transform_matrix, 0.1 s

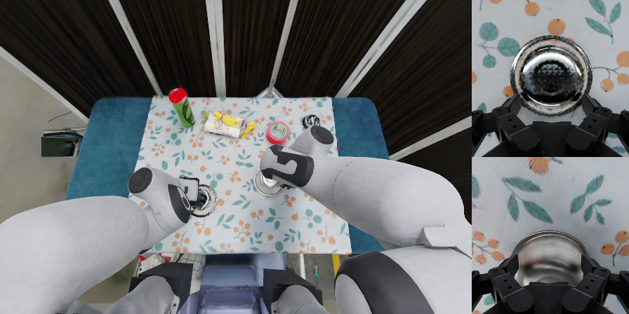R 462 -180 33, -10 17 -98, -88 -47 1, 85. L 343 158 32, 2 -20 -98, -100 -7 0, 85. Camera 231 -9 846, 35 1 -94, 6 -100 2
right matrix: 0.457 -0.884 -0.096 0.462 -0.869 -0.467 0.167 -0.180 -0.192 0.007 -0.981 0.033; gripper: 0.085
left matrix: 0.068 -0.998 0.017 0.343 -0.976 -0.070 -0.205 0.158 0.206 -0.003 -0.979 0.032; gripper: 0.085

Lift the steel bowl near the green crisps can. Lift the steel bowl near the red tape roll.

right matrix: 0.457 -0.885 -0.089 0.462 -0.869 -0.466 0.167 -0.180 -0.190 0.001 -0.982 0.033; gripper: 0.077
left matrix: 0.077 -0.997 0.012 0.344 -0.976 -0.078 -0.205 0.158 0.206 0.004 -0.979 0.033; gripper: 0.077
